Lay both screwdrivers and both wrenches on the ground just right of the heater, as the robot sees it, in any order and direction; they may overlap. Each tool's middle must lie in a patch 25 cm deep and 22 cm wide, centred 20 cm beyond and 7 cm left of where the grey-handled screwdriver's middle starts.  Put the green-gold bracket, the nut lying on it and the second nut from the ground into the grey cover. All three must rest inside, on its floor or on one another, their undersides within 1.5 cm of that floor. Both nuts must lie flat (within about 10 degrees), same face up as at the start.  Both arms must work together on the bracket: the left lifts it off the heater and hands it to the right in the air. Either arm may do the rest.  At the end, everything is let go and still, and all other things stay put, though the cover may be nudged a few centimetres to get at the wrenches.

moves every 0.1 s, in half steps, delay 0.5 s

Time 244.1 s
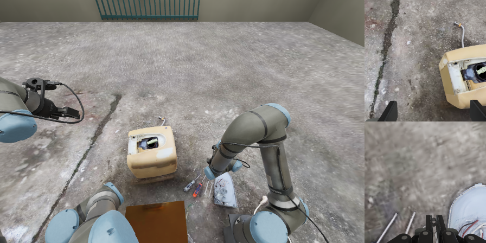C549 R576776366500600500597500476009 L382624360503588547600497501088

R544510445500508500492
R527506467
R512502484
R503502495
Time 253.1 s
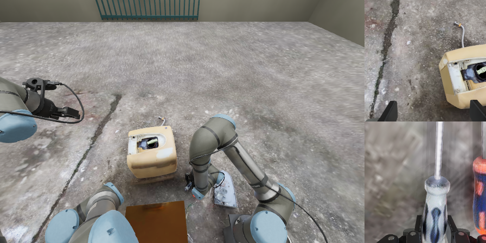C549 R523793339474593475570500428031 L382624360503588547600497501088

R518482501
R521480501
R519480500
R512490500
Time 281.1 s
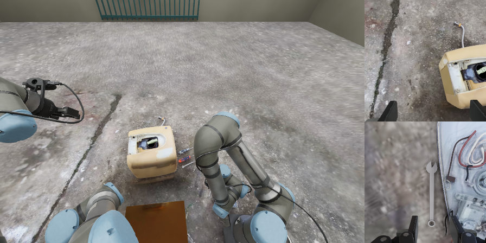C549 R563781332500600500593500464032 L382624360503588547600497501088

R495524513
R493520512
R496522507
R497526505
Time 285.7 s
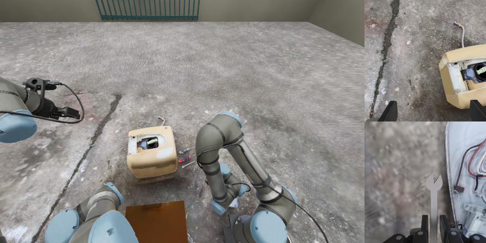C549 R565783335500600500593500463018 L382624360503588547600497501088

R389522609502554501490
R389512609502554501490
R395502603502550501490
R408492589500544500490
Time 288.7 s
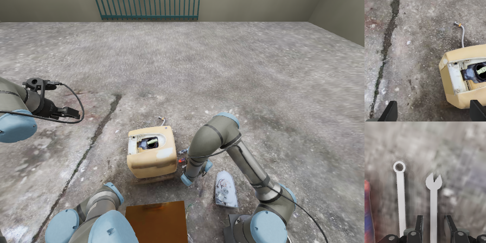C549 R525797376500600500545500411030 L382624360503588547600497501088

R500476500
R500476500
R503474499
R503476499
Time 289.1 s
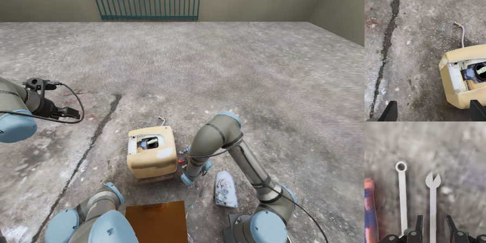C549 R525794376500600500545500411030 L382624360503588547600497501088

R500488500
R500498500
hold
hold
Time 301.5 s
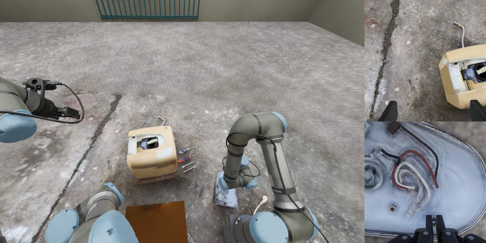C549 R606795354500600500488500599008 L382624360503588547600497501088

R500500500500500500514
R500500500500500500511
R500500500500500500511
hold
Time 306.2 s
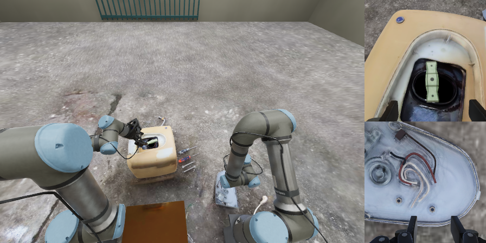C549 R606786355500600500488500599046 L447713391550584523543500409070

L510528503
L504522500
L503514499
L499510497
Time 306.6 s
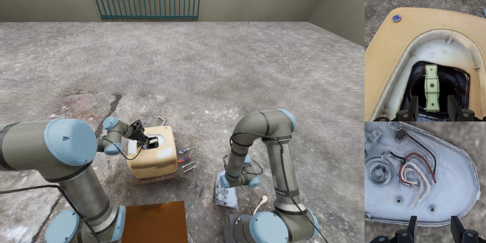C549 R606786355500600500488500599046 L450718392549584523542500409040

L499510497
L499508497
hold
L500500500500500500460
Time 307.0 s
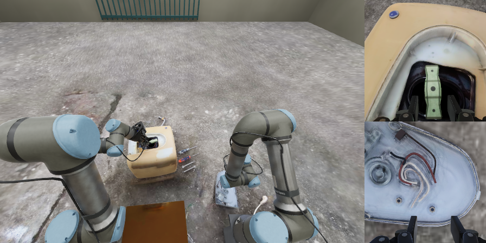C549 R606786355500600500488500599046 L451721393550584523542500409040

L500500500500500500460
L500500500500500500463
L500500500500500500478
L500500500500500500480
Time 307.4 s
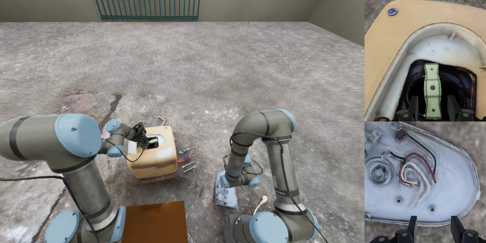C549 R606786355500600500488500599046 L451722393550584523542500409040

L500500500500500500480
L500488500500500500480
L500476500
L500478500
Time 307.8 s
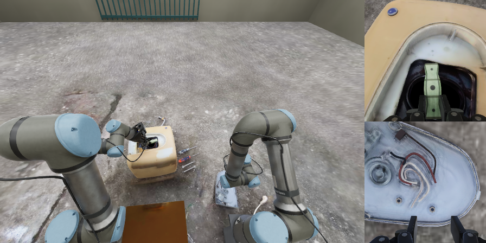C549 R606786355500600500488500599046 L451722393550584523542500409020

L499476502
L499474502
L499474502
L501476503
L499472502
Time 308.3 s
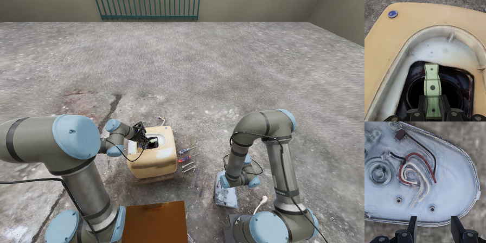C549 R606786355500600500488500599046 L451720392550584523542500409020

L501476503
L499476502
L501474503
L500474500
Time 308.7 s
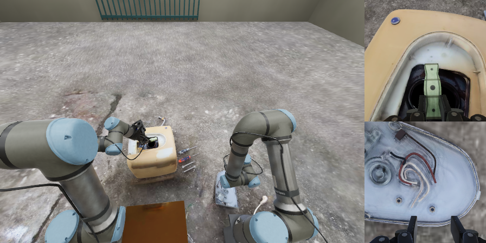C549 R606786355500600500488500599046 L451716392550584523542500409020

L502486501
hold
hold
hold
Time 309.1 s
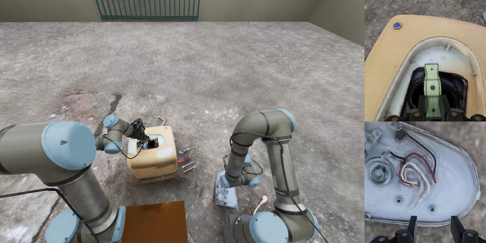C549 R606786355500600500488500599046 L451712393550584523542500409020

hold
L515498506500504500490
L555494521499516502490
L615490538499534502490
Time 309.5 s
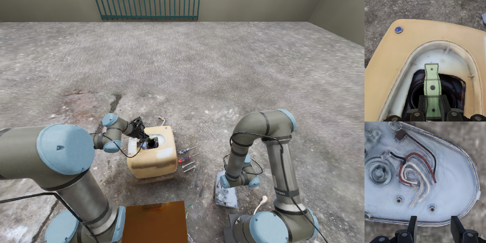C549 R606786355500600500488500599046 L451710393550584523542500409020

L672488543500548500490
L713490533500556500490
L731490513500558500490
L726492492500554500490
L690496477500544500490
L625500476498530499490
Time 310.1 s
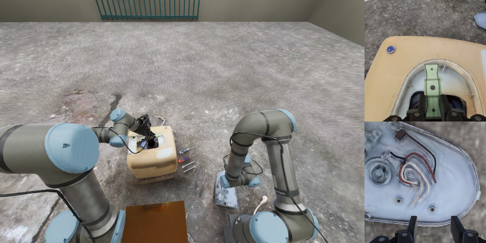C549 R606786355500600500488500599046 L469708398552584514526500403020

L555502489500514500490
L514502496
hold
hold
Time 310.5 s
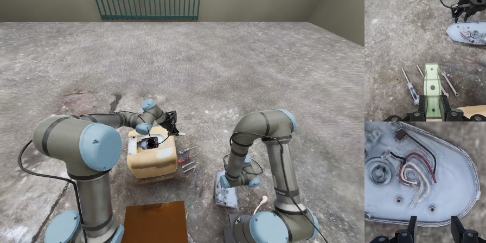C549 R606786355500600500488500599046 L512706398554584494490500401020

hold
hold
R485492517501502503500
R441466560505508512500
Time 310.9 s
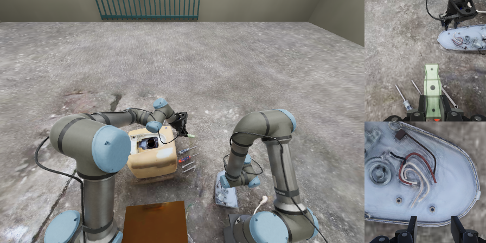C549 R606786355500600500488500599046 L516707397554584492486500401020

R378422616510516527500
R320366656511520541500
R279310667508522549500
R349360606504514533500
R343334584501514533500
R329296566495514539500
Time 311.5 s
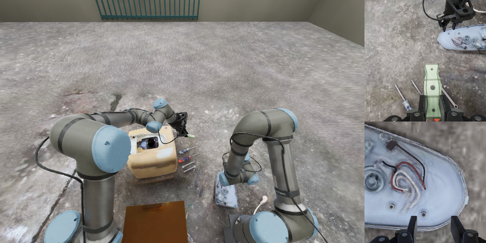C549 R597780364493600503493497600046 L516707397554584492486500401020

R352318559499512534500
R378330530494508529500
R393342511495506525500
R393336509495504525500
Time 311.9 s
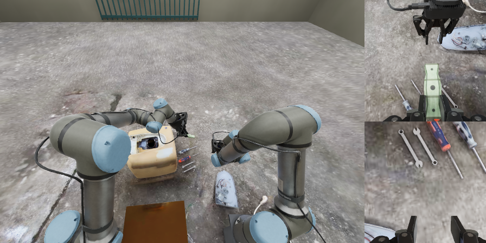C549 R566753386470595508505493600046 L516707397554584492486500401020

R454428499498502511500
R490484501
hold
hold
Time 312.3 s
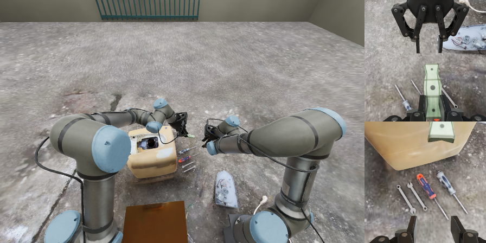C549 R538716395450586508513498599046 L516707397554584492486500401020

hold
R487502502500500500490
R477502503500500500490
R477502503500500500490
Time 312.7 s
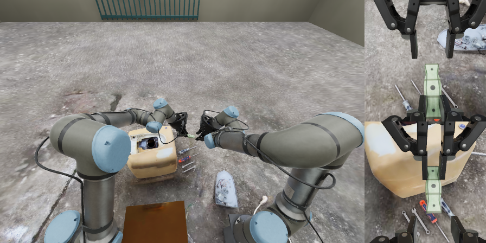C549 R532707395446584508514500599046 L516707397554584492486500401020

R479502504
R478502506
R475502506
R481502505
R485502503
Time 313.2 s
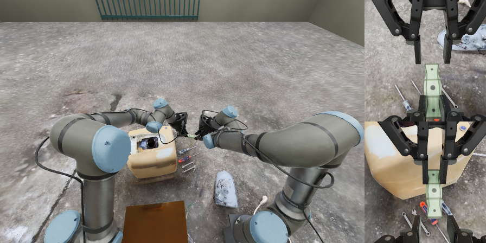C549 R529707395446584508514500599036 L516707397554584492486500401020

R492500502
R495500501
R499500502500498500464
R499502502500500500464
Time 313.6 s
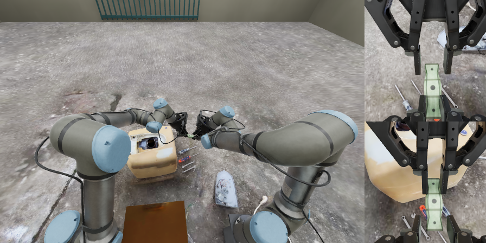C549 R526707396446584508514500599036 L516707397554584492486500401020

R499502502500500500464
R499502502497500501478
R500500500498498499479
R500500500500500500479
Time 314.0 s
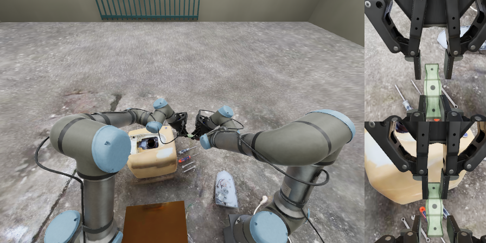C549 R525707396446584508514499599036 L516707397554584492486500401020

L500498500498500499522
L500498500500500500522
L500498500500500500522
L499500502500500500513
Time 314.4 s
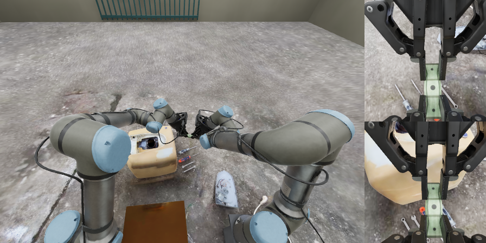C549 R525708396446584507514500599021 L516707397554584492486500401020

L496494500
L495488501
L494486503
L495488501
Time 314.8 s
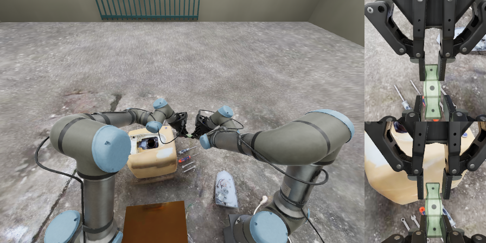C549 R525708396446584508514500599021 L517707397554584492486500401042

L495488501
L495488501
L496492502
R500494500 L494484503
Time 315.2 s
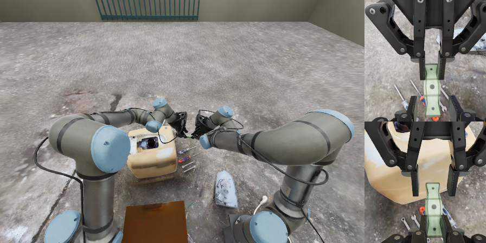C549 R525708396446584508514500599021 L516706397554584492486499401042

R500486500 L489474503
R500486500 L489472503
R500492500 L494484503
L499494502
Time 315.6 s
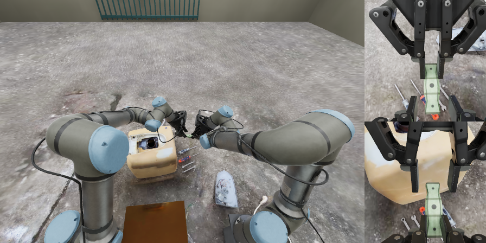C549 R525708396446584508514500599021 L515704397554584492486499401042

hold
hold
hold
hold
